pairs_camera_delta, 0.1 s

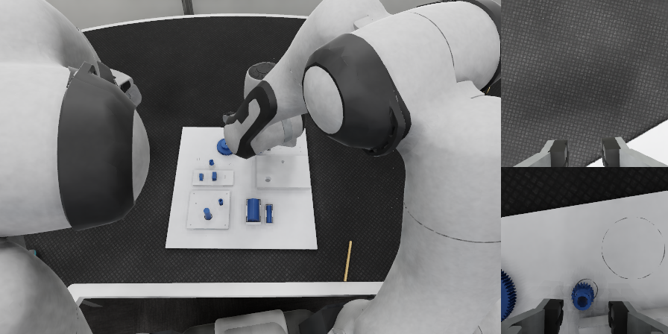R 28 -63 931, 0 51 86, 98 16 -9, 35. L -329 -78 788, 0 52 86, 47 -76 46, 24. Camera 809, 0 -51 -86

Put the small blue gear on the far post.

R: position x=-2 y=+2 z=+12 rotation rx=-0.1 ry=+0.2 rz=+0.1 grip=+2 | L: position x=+0 y=+0 z=+0 rotation rx=+0.0 ry=+0.1 rz=-0.1 grip=-1
